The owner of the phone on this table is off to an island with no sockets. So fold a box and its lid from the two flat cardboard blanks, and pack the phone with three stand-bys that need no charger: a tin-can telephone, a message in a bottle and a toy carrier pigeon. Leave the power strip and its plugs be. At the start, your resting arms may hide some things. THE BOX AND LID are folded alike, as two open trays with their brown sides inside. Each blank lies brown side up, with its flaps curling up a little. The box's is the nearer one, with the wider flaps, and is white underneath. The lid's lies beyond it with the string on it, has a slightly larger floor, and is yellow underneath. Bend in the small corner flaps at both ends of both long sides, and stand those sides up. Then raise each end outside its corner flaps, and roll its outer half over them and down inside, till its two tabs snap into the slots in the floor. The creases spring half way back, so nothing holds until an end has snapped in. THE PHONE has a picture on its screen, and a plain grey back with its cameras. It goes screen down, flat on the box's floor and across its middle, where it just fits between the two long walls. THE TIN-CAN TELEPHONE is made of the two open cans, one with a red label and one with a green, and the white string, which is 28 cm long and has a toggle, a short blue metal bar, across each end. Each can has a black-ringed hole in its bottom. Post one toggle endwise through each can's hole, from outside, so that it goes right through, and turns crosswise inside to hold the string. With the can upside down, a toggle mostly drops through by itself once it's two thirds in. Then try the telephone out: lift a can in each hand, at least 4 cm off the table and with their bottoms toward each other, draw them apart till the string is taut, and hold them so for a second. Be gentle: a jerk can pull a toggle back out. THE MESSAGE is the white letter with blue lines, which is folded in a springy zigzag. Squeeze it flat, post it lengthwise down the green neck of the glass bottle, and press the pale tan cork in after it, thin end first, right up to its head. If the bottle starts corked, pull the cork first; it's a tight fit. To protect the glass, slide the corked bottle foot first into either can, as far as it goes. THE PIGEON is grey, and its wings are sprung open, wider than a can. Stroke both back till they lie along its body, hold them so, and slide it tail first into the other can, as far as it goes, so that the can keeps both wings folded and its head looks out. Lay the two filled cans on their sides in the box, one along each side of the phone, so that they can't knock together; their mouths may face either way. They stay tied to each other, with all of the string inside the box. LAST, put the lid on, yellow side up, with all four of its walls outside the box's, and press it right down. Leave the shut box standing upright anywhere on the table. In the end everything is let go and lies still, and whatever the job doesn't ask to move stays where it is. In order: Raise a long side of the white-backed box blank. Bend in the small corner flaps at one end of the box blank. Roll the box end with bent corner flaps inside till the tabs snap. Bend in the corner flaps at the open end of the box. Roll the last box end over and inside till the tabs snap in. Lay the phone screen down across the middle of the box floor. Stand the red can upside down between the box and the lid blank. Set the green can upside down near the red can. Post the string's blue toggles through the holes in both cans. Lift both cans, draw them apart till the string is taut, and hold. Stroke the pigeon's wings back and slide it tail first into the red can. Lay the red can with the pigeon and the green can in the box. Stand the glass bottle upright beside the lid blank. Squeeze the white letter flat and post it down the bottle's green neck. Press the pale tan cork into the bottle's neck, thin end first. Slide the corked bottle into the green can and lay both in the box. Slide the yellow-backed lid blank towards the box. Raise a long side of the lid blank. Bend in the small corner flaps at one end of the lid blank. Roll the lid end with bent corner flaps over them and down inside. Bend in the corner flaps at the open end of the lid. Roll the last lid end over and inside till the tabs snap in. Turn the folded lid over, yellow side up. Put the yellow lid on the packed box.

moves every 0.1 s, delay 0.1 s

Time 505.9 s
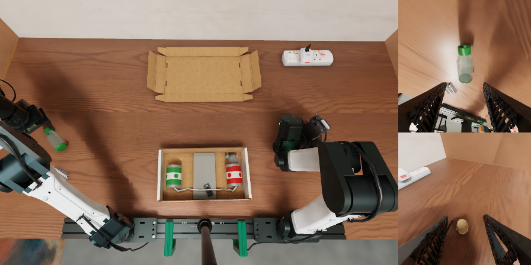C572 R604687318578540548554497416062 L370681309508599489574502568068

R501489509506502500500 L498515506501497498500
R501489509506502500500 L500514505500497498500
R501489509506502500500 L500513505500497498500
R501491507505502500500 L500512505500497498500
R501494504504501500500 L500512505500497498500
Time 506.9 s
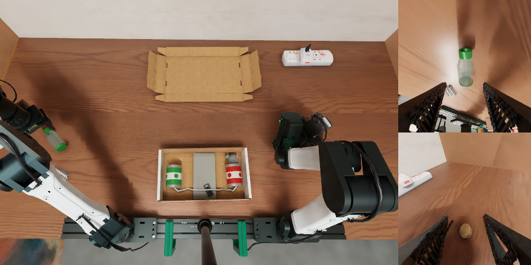C572 R604685320579538548552499415062 L370683309508599489573502568068

R499498502 L500511505501498498500
R500498502 L501509504500498497500
R500498502 L501505504501498498500
R499498502 L500501504
R499498502 L499496505
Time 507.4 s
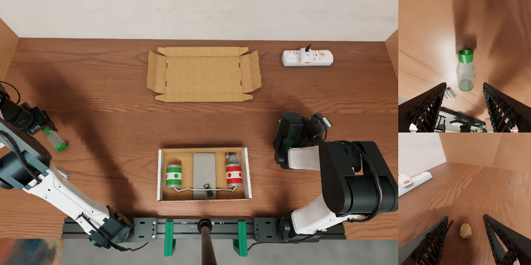C572 R604685320579538548552499415062 L370686309509599487572502569068

R499498502 L500496504
R499498502 L500496504
R499498502 L500496504
R500499502 L500496504
R500498502 L500496504
L500496504
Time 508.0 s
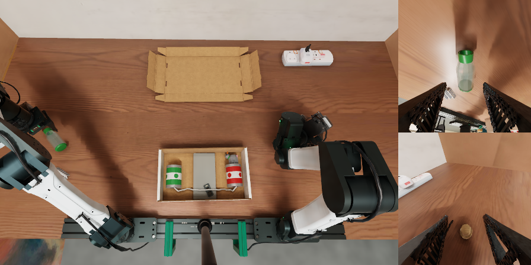C572 R604684320579537548552500415062 L370686309509599487572502569068

L500496504
L499496503
L499496503
L498496502
L498496502
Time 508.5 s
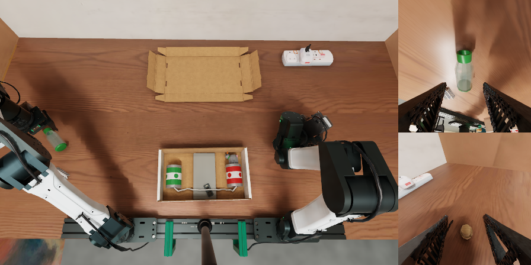C572 R604684320579537549552501415062 L370686309510599488572501570068

R500503501 L499500502500500500500
R500506501 L500503502
R500509500 L501507502
R500511499497500500500 L502510501499501499500
R500511499 L504513498498501498500
R500511500 L506517497497501497500
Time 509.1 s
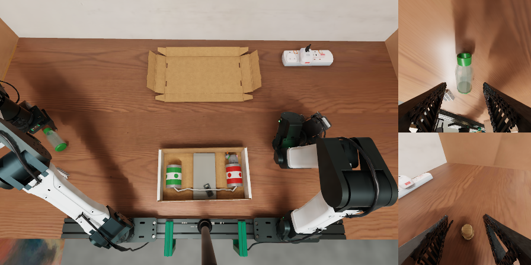C572 R604686321579537549552501415062 L369687310509599490571501570068

R500511499 L506520496496501496500
R500511499 L507521495495501496500
R500510499 L507521496496501496500
R500511498 L506519497496501497500
R500511498 L507518496496501496500
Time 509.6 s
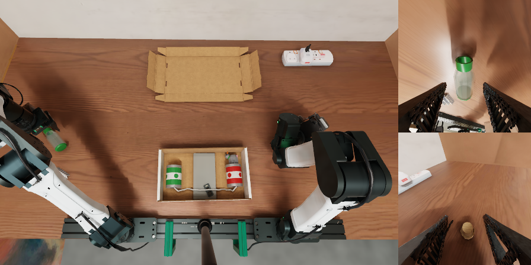C572 R604689321579537549552501415062 L369691310510599488571501570068

R500510498 L507519496496501496500
R500509498 L506517497497501497500
R500509498 L505515498497501497500
R500509498 L506515497497501497500
R500509498 L506516497497501497500
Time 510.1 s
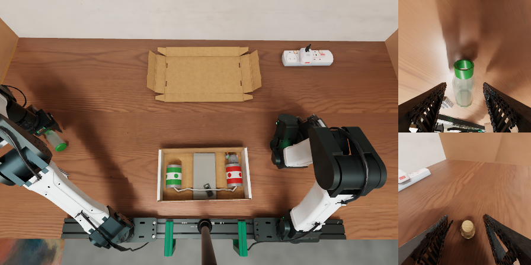C572 R604692321579537549552501415062 L369695310512598486571501570068

R500507498 L506512497497501498500
R500505498 L506510497497501498500
R500503498 L506509497497501498500
R500503498 L506509497497501498500
R500503498 L506509497497501498500
R500503498 L506508497497501498500
R500503498 L506508497497501498500
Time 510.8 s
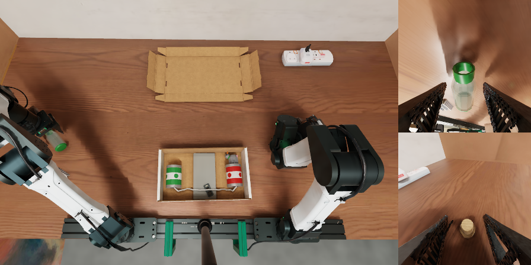C572 R604693321579537548552501415062 L369696310512598486571501570068

R500503498 L506507497498501498500
R500503498 L505506498
R500502499 L505505497
L505505498
L505505498
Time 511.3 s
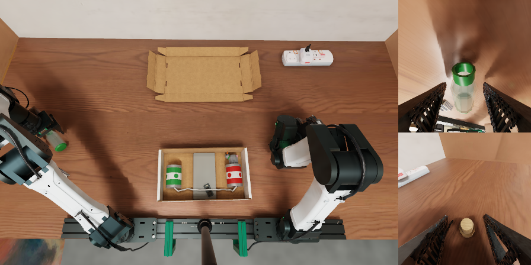C572 R604693321579537548552500415062 L370697310513598486571501570068

L505505498
L505505498
L505505498
L505505498
L504504499
L502502500
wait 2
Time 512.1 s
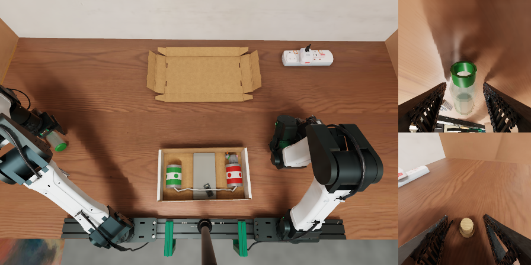C572 R604693321579538548552500415062 L370698309514598484571501570068

hold
R500500499499500500460 L501501501500501500460
R500500499499500500460 L501501501500500500460
R500500499499500500468 L500500500500500500481
R500500500500500500486 L500500500500500500489
R500500500500500500490 L500500500500500500489
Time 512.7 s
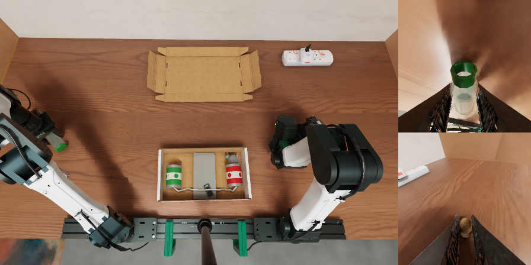C572 R604693321579538548552500414020 L370698309514598484571501570040

R500500500500500500490 L501500500500500500489
R500500500500500500490
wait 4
R500495500499500503490 L502485501
R500490500498501505490 L504470501501501500490
R500484501499501507490 L503457503502502501490
R499485504503500506490 L497456509505502504490
R499482508506500509490 L506456516512506505490
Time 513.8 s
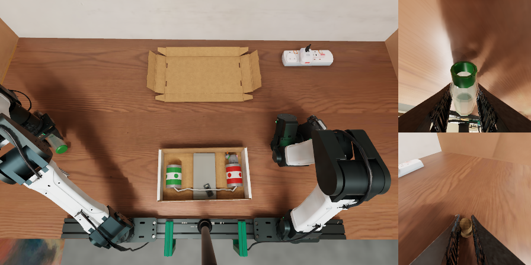C572 R605692318579543543550495413020 L373694307519596480571501570040

R499484508504501511490 L521456518517510503490
R499483509505501511490 L525458516517511501490
R499484512506502513490 L532464517518514499490
R498489510504502515490 L536474516520515499490
R498490510505502513490 L532479512516514498490
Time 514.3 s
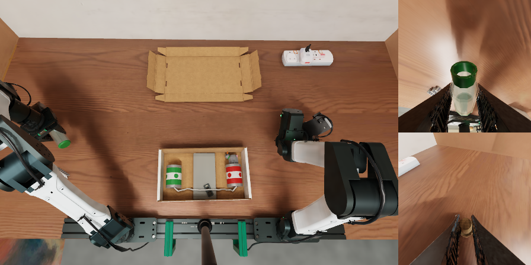C572 R605691317575555537547496412020 L383688310518598494578490561040

R497490512506502514490 L535478513517515498490
R498492510504502515490 L536478516520515498490
R498491510505501513490 L531477513517513499490
R497490511506502513490 L535476515519514498490
R497491509504502515490 L537477516521516498490
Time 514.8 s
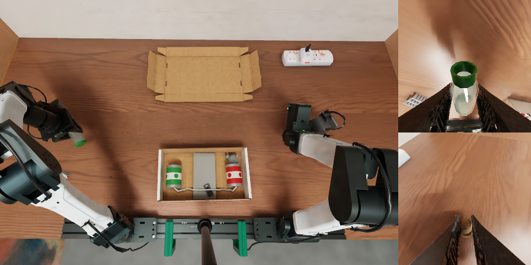C572 R605691318568566533543500410020 L396687313522597508585477547040

R498490510504502513490 L533478512517514498490
R497489511505502514490 L535477514518515498490
R496490510504502515490 L537478516521515498490
R497490509504501513490 L533479513518513498490
R497489511505502513490 L537478513518514497490
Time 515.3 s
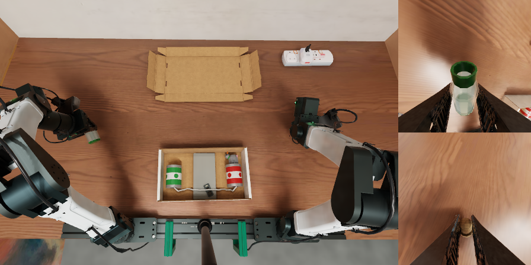C572 R605691317560576527538503408020 L408686316528594520590467529040

R496490510503502514490 L539478514520515497490
R497490510504502513490 L534479512518514497490
R497491510504502514490 L537478513519514497490
R496494507502502515490 L539478514521515497490
R496494507502501513490 L535479511517514497490
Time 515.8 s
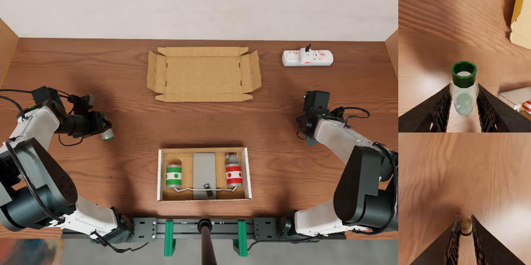C572 R605690318549584523533506406020 L422685319535588532591461510040

R495495508502501513490 L538478511518515496490
R495497506500502515490 L539478514521515496490
R496498506500502513490 L535478510518513496490
R496499507501502514490 L538477510518514496490
R495499506500502516490 L541478512520515496490
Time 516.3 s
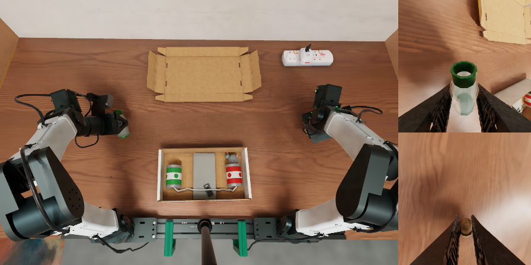C572 R605690318537591519528508404020 L436684322545579541589457487040

R495499506500501514490 L536479509517514496490
R495498507501502514490 L539479507517514495490
R494499505500502515490 L540478510520515496490
R495498505500502513490 L536478508517513496490
R495498506500502514490 L538478506517514495490
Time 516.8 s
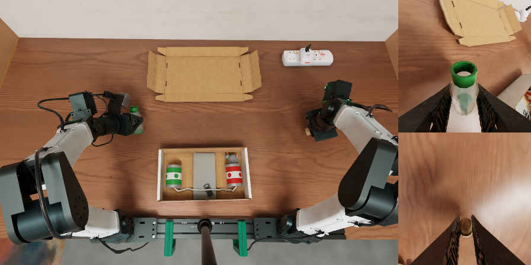C572 R605690318523596513522508403020 L451683325555569547583458464040

R494498506500502516490 L540478508519514495490
R496498506501502514490 L536478506516513495490
R495498506501502515490 L538479505514513494490
R494497505500502516490 L540480507517514494490
R494498506501501514490 L536482505514512494490
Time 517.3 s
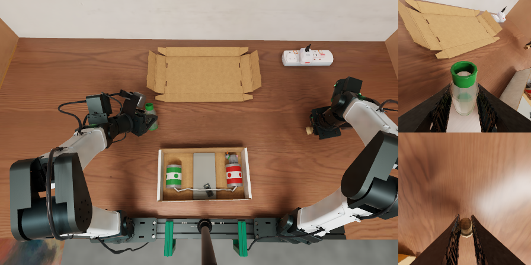C572 R605690318509599509516507402020 L464679329565556552575467442040

R494497507501502514490 L538488501511513494490
R493497506500502516490 L540491503512514494490
R495497506501501514490 L535492502510512495490
R495497506501502514490 L536493501510513495490
R493496505500502516490 L539492503512514495490
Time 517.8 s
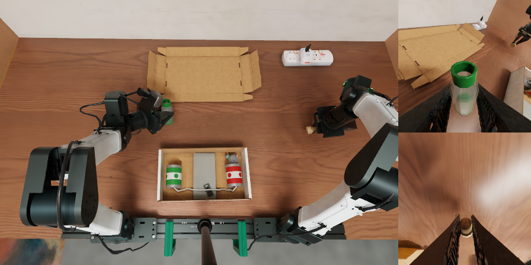C572 R605690318496600505510505401020 L478677331575544549563475426040

R494496506501501514490 L534492502510512495490
R495497506502501514490 L536492502510513495490
R494497505501501516490 L539488505514514495490
R494497506501501514490 L534489504511512496490
R495500506502501513490 L533489507512512496490
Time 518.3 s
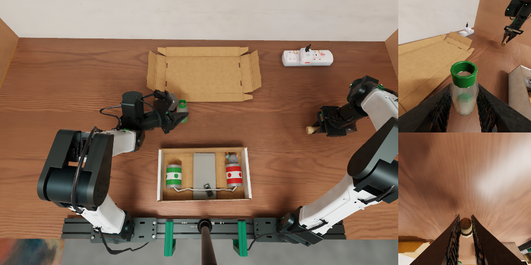C572 R605691318481598501505502400020 L492679331584534542549484414040

R494500506502500512490 L531485512514511495490
R495500506502500512490 L532486512514512495490
R495500506503500510490 L525488508510509496490
R495500506503500508490 L516492507507506497490
R495500505503499508490 L510495507506504498490
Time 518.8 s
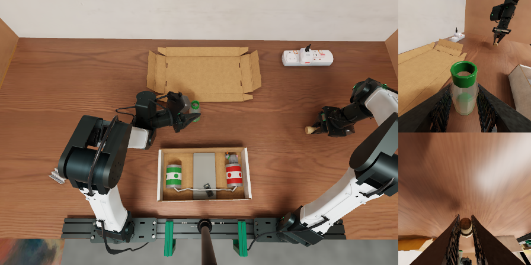C572 R605693318472596500502500400020 L501679333589527536539492408040

R495501504503499507490 L508498508505503498490
R496501504502499507490 L508497507505503498490
R496500504502500506490 L508495507505503498490
R496500504503500506490 L508494508505503498490
R496499504503500506490 L508494508505503498490
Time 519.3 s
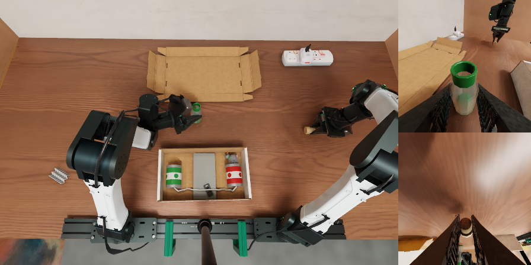C572 R605694318469595499502500400020 L502684333590526536539493408040

R496500504503500506490 L508495508505503498490
R496500504503499506490 L507492507505503498490
R497498504503499505490 L507489507505503499490
R497496505503499505490 L507486507505503499490
R497495505503499504490 L507486508506503498490
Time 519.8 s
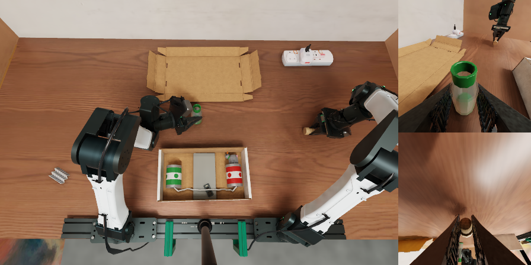C572 R605695318467594499501499400020 L502686333590526535538493408040

R497496504503499504490 L507486508506503498490
R496496504503499504490 L506486507505503498490
R496496504503499504490 L506486507505502499490
R496496504503499504490 L506486507505502499490
R496496504503499504490 L506486507505502499490
R496496504503499504490 L506486507505502499490
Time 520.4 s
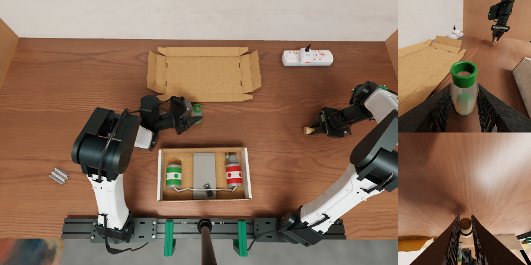C572 R605695318466594499502500400020 L502686333590526535538493408040

R497497503503500504490 L506486507505502499490
R498498502502500503490 L506486508505502499490
L505488507504502499490
L503490504504502499490
L502492502503501499490
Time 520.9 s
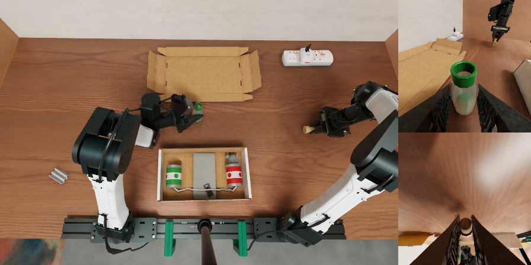C572 R604694319463593501502502400020 L503685334590525535537494407040

L502492502503501499490
L502493502503501499490
L502493502503501499490
L502493502
L502493502
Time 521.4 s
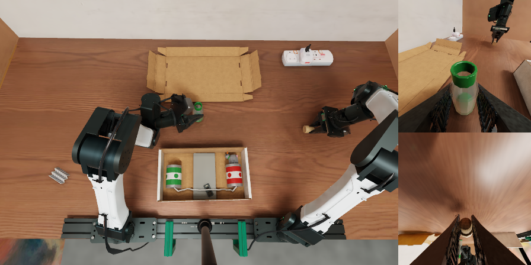C572 R604694319463593501502502400020 L503684334591524535537495407040

L502493502
L502493502
L502493502
L502494502
L501494502
L501495501
R500503500 L500500501
R500506500499500500490 L500504501502500500490
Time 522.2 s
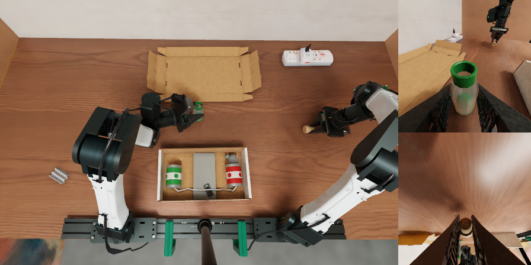C572 R604694319463593501502502400020 L503683334591523535536496407040

R500506500 L500505500
R501507500 L500510499501500500490
R501506501 L500514499
R501506501500500500490 L499515498
R500507500 L499516498499500501490
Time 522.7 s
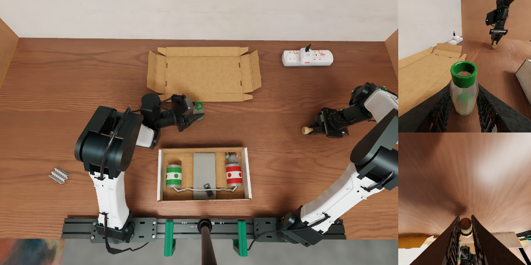C572 R603696318462592500502500400020 L504685335591521535536499407040

R501508501 L499514498
R501507502500500500490 L499514498
R501505502 L499512498
R501503502 L499509498
R502501503 L499507499
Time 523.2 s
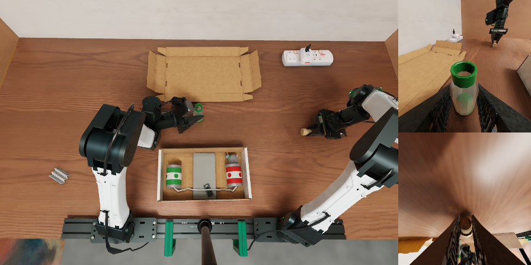C572 R603699318461592498502499400020 L504687335591521535536500407040

R502501502 L499507499
R501501502 L499507499
R501501502 L499507499
R501501502 L499507499
R501501502 L499506499
R501501502 L499505499
R501501502 L499505499
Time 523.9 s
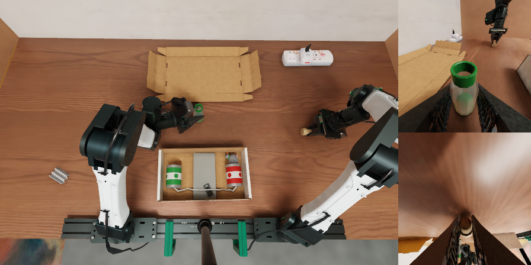C572 R603699318461592498502499400020 L504687334591521535536500407040

R501501502 L499505499
R501501502 L499505499
L499505499
L499505499
L499505499
L499505499
L499505499
L499505499
L499505499
L499505499
L499505499
R500501499499500499526 L499505499499499500536
R500501499499500499526 L499505500499499500536
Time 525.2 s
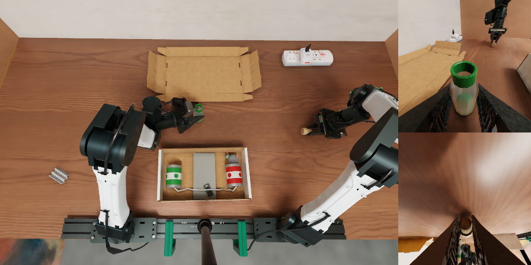C572 R604699319461592500502500400028 L504688334591521535535500406053

R499501499499500499516 L499501500500499500521
R499501496 L500493502
R499501496 L500491502
R500501496 L500491502
R499501496 L500491502
R499501496 L500491502
R499501496 L500491502
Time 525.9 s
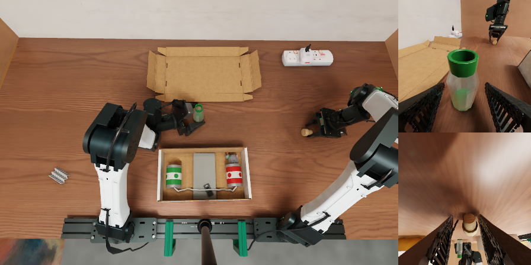C572 R604699320461592501502501400044 L503691334591522535536498407074

R500501495 L500492501
R500501495 L500492501
R500501496 L500493501
R499501496 L500493501
R499501496 L500493500
R499501496 L500493500
R499501496 L500493500
R499501496 L500493501
R499501496 L500493500
R499501496 L500493500
R500501496 L500493500
R500501496 L500493500
R500501496 L500493500
R500501496 L500493501
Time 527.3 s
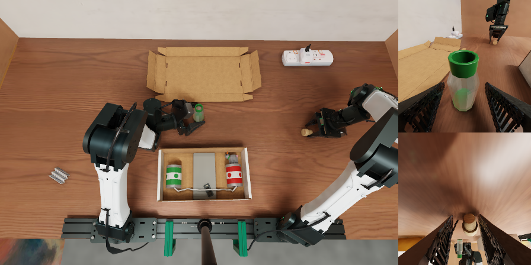C572 R604699320461592501501501400044 L503690334591522535536499407074

R499501496 L501493501
R499501497 L500495501
R500501497 L500497501
R500501497 L500498500
R500501497 L500497500
R500501497 L500498500
R500501497 L500498500
R500501497 L500497501
R499489497499497500500 L488490496
R499478497500495499500 L475483492499499500500
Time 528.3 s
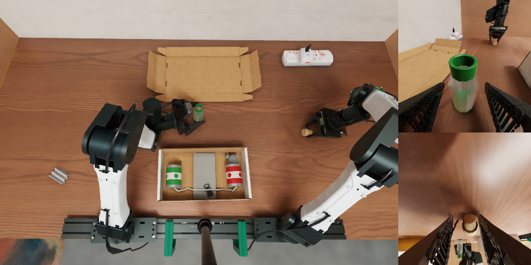C572 R604699319461592499501500400044 L503689333591522535536500407074

R499467501502493498500 L467477489
R501466510506494498500 L469480493
R503466516511490496500 L472478490501496500500
R503469518512486495500 L474477486498493501500
R501472515512482495500 L470472486497489501500
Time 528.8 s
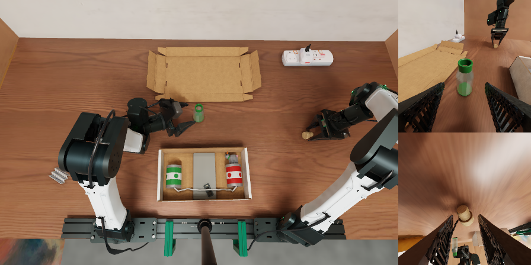C572 R603694315462592493509495400044 L493680328589523539541497409074

R501474515512480495500 L467468491498486501500
R501475515513479495500 L466471492495483501500
R501476515512480495500 L468474492494483501500
R501477515512479495500 L468474493494482501500
R501478514512479495500 L466474493494481502500
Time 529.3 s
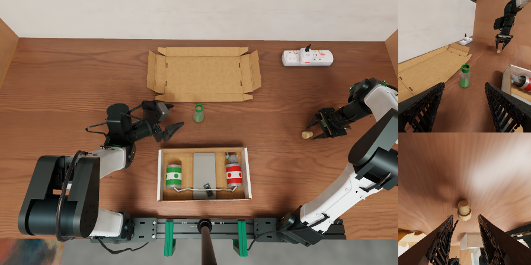C572 R603692315467594490528500404044 L483667323581527552555495417074

R501478514512479495500 L466476494494481502500
R501478514513478495505 L464476493494480501500
R500480513512477495505 L462479492493479501500
R499481512511480496500 L467484493494481501500
R498483511511478496500 L465487493494480501495
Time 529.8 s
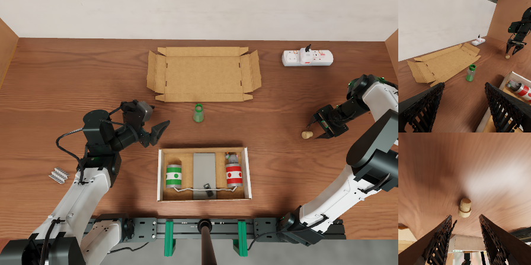C572 R603690316474596489552504415049 L470655317565533568574492434074

R498484510511476496500 L460491491492478501495
R497485509509480497500 L467494495494482500500
R497484509509478497500 L465493495495481500500
R497485509509476496500 L461499490493478500500
R497484509510472495500 L454498487493474500500
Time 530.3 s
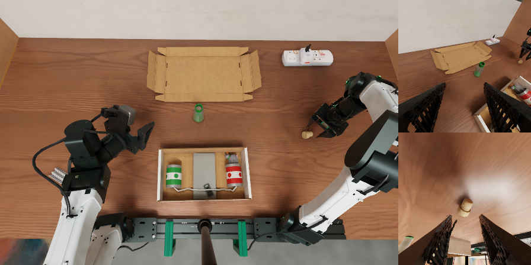C572 R603690316480597488571506430049 L458652312547541578588487454070

R497483509510471495500 L452497487493473501500
R497483508509470495500 L452502486491473500500
R497484508509470495500 L451502486492473500500
R497485508508469495505 L451497486494473500495
R497484508507469496505 L451495485494473501495
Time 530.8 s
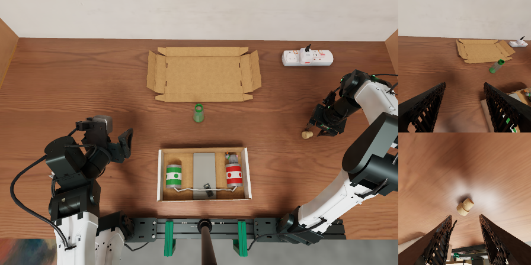C572 R603689316490599488590504457051 L440654304518550585598486487068

R497484509507469496500 L451493485494473501500
R497485509507469495500 L450489485495473501500
R496484509507469495500 L450488484496473501500
R496484508506469495500 L451489483496473501500
R497484508506469495500 L452493482495473501500
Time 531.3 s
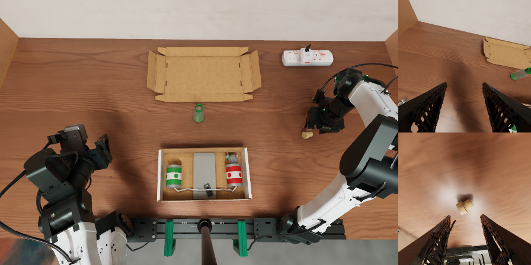C572 R602688316499599488600500491053 L423654296489557582597487522066

R497485508505469495500 L452494481495473501500
R497485508505477497500 L465493486497480500500
R496485508504478497500 L464497486496480500500
R496485509504476497500 L461501484495478500500
R496486509505480498500 L467500487496482500500
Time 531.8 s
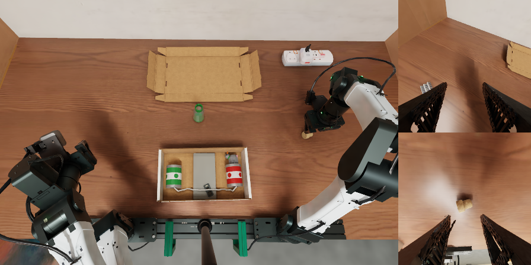C572 R602687316507599489598495520053 L410655290468561572588490547066

R496486509504479497500 L465502486496481500500
R496485508504477497500 L461504484497479500500
R495485508504480497500 L466505486497481500500
R495485508504479497505 L466510483496480499500
R495486508503477497505 L464515481495478499500
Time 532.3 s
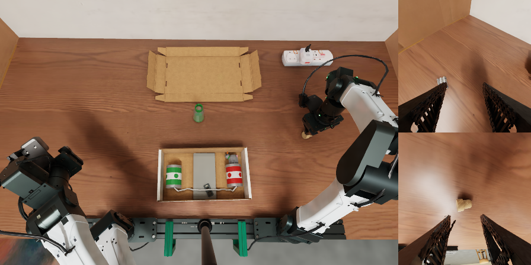C572 R602687316513599491591492542056 L398657286452562562576493565066

R495486508503480497500 L468517481495481498500
R495486508503479497500 L468522479494480497500
R495486508502477497500 L466525477494478497500
R495486508502480497500 L471521479495480498500
R495486508502478497500 L476531479494482497500
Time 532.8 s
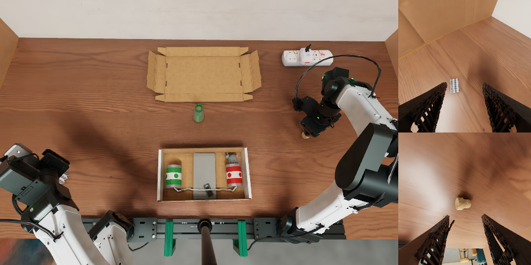C572 R602686316519598492578490562058 L385663280440565546558496581066

R495486508502477496500 L478538481495484498500
R496486508502480497500 L483534483496487497500
R495485508501478497500 L492540485496491495500
R495486508501476496500 L495541489497494497500
R494486507500474495500 L498547490497495496500
